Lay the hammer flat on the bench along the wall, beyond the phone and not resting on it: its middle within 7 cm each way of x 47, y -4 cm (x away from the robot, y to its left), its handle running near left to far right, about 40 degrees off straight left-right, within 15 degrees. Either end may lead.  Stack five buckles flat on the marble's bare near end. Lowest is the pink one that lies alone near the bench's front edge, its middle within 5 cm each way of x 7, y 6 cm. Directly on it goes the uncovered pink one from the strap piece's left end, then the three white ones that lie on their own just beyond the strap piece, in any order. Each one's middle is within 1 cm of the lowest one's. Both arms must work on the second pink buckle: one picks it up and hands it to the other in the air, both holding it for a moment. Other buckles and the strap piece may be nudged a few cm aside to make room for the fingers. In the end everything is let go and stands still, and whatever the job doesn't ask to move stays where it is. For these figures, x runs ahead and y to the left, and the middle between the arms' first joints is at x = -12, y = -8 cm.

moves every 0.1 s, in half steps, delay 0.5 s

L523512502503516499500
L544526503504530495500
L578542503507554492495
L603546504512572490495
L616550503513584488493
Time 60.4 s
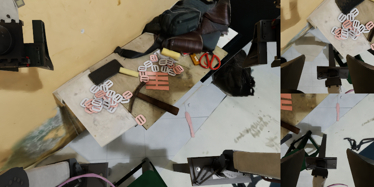C564 R589583317497589546600500506087 L432581310495587549600501508087

L621552502513588488495
L621554500513588488493
L621554500514590486500
L620552498516590485494
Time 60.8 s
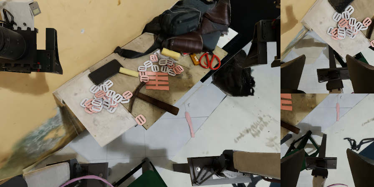C564 R589583317497589546600500506087 L443590311510586550599498484082

L620550498516590485500
L621554496514590484494
L622558498513590483500
L622564498510590485494
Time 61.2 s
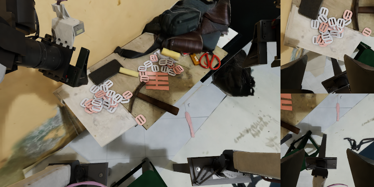C564 R589583317497589546600500506087 L459599313533583545585495448075

L622564498513590483500
L625564497513590481495
L625566495513590481500
L633568498514590480500
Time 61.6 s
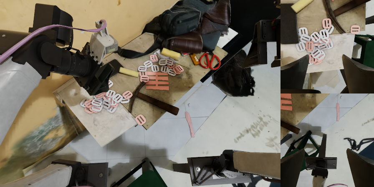C564 R589583317497589546600500506087 L477608314554578531554495416068

L640560507519590477500
L631542514522578476500
L615532513520568475500
L574530513515544478500
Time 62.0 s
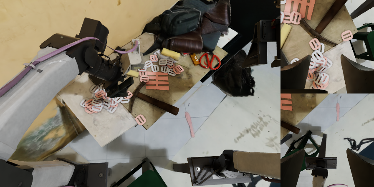C564 R589583317497589546600500506087 L496621314566575504512494401062

L545532512510526478500
L524534509505514481500
L516538504502510484500
L508542495496508488500
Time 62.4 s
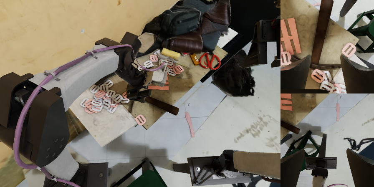C564 R589583317497589546600500506087 L516634315567572480471499404062

L505538493495506490500
L502522494495504490500
L502512494495504492500
L501506496496504492500
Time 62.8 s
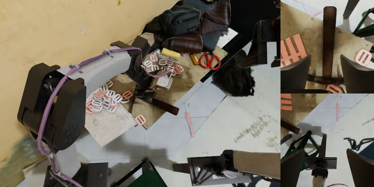C564 R589583317497589546600500506087 L521639317569569477462507408062

L503506497496502492500
L503506497496502492500
L501506496496502492500
L502506494494502493500
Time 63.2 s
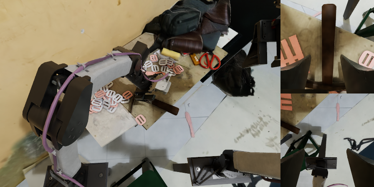C564 R589583317497589546600500506087 L521643317570567476461507408062

L502506494496502494500
L501506496496502492500
L501506496496502494500
L502506494496502494500
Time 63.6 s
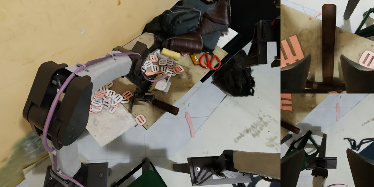C564 R589583317497589546600500506087 L521643317570567476460508409062

L501504496496502494500
L501506496496502494500
L501506496496502494500
L501504496496502494500
L501504496496502494500
L501506496496502494500
L501504496496502494500
L501504496496502494500
L501506496496502492500
L501504496496502494500
L501506496496502494500
L501504496496502494500
L501504496496502494500
L501504496496502494500
L503510497495502492500
L503516499493500491500
L503520499490500492500
L501520496490500492500
L503518497490500492500
L503516499490500492500
L503518497491500495500
L503520497493500495500
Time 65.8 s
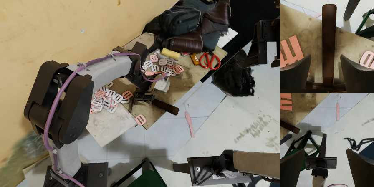C564 R589583317497589546600500506087 L521644317571566475461507408062

L503514499495500496500
L502516494493500495500
L500520494491500497500
L500518494492500497500
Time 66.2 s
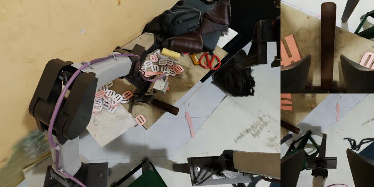C564 R589583317497589546600500506087 L521647317572564472461503408062

L500518494492500497500
L500518494492500497500
L500518494492500497500
L498520493492500497500
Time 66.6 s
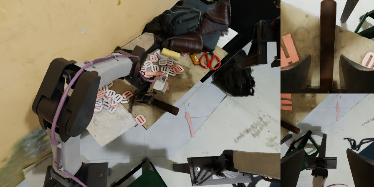C564 R589583317497589546600500506087 L521649317572564471461502408062

L498520493492500497500
L500518494492500497500
L500500500500500500500
hold
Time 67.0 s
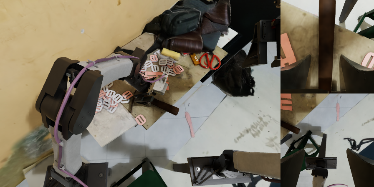C564 R589583317497589546600500506087 L521652316571564470461499408062

hold
hold
L500498500
L500494500
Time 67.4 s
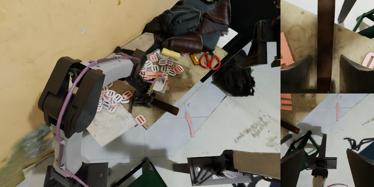C564 R589583317497589546600500506087 L521653316571563469461498408062

L500494500500500500460
L500494500500500500460
L501494503501500498460
L502494501501500498472
L502494501501500498472
L502494501500500500472
L500494500
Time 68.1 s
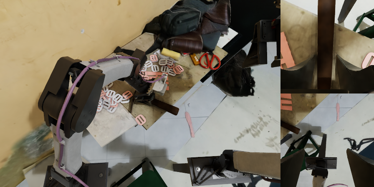C564 R589583317497589546600500506087 L521653316571564469461498408029

L502494501
L502494501
L502494501
L502494501
L502494501
L502494501
L502494501
L501494503
L501494503
L501494503
L501494503
L501494503
L501494503
L501494503
L501494503
L503496503
L503496503
L503496503
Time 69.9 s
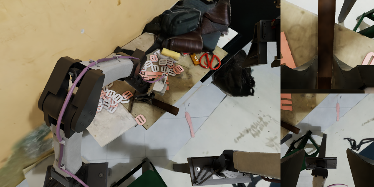C564 R589583317497589546600500506087 L521653316571564469461498408029

L503496503
L503496503
L503496503
L501496503
L501496503
L501496503
L504480506506500496490
L505466508509500493490
L507444511514500490490
L508424514519500488490
L511398510517500487490
L511382504511500487490
L506370534507486486490
L501364566508472484490
L485390605506448485490
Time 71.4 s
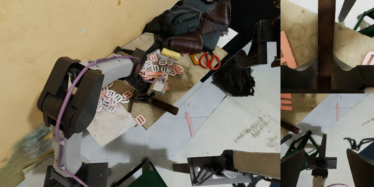C564 R589583317497589546600500506087 L520651317570566472462501408029

L467420629501432485490
L461446639496422488490
L458458638489418490490
L460464637487416489490
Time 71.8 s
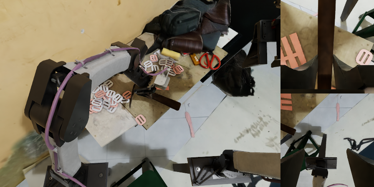C564 R589583317497589546600500506087 L520635323573566480469505405029

L461476639485416488490
L458496642483416489490
L454506647485416490490
L451510650488420491490
